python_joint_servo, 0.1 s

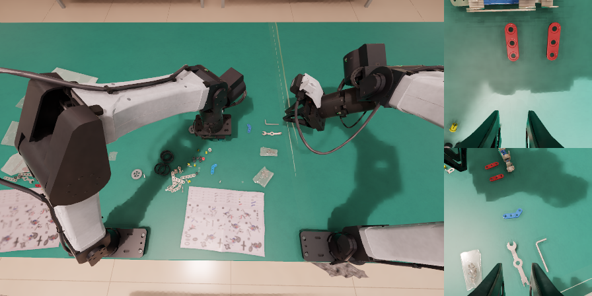R joints 2 94 63 -40 -41 -60, 341 -186 125, 22 66 -72, 94 -34 -2, 22. L joints -42 123 95 -59 0 -42, 310 28 39, 4 -3 -100, 0 -100 3, 23. Camera 52 -3 556, 39 2 -92, 2 -100 -1
right.servo_j([0.039, 1.644, 1.105, -0.699, -0.713, -1.054])
right.gripper.move(0.022)
left.servo_j([-0.734, 2.151, 1.650, -1.024, 0.001, -0.738])
left.gripper.move(0.023)

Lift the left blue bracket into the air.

right.gripper.move(0.023)
left.servo_j([-0.848, 1.940, 1.376, -0.924, 0.006, -0.800])
